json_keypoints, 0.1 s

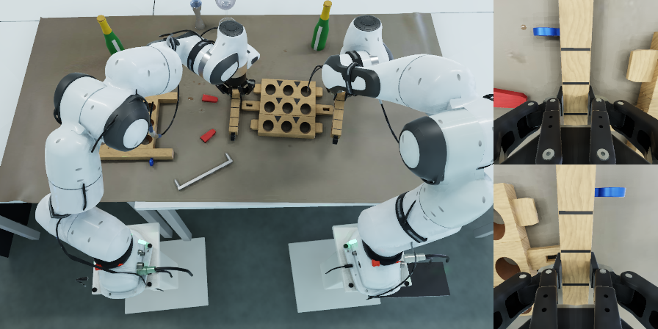R 478 -325 73, 0 0 -100, -19 -98 0, 31. L 525 33 15, 0 0 -100, -7 -100 0, 31. Camera -228 -16 1160, 39 1 -92, -1 -100 -2
{"right": {"points": [477.8, -324.5, 192.7, 483.1, -299.8, 72.6, 473.3, -350.2, 72.8]}, "left": {"points": [524.8, 33.2, 134.9, 523.1, 7.7, 14.9, 526.6, 59.0, 15.0]}}

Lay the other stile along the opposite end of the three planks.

{"right": {"points": [497.6, -335.9, 155.2, 497.9, -326.3, 35.1, 496.4, -346.4, 35.2]}, "left": {"points": [524.8, 33.2, 134.9, 524.2, 23.3, 14.9, 525.6, 43.5, 15.0]}}
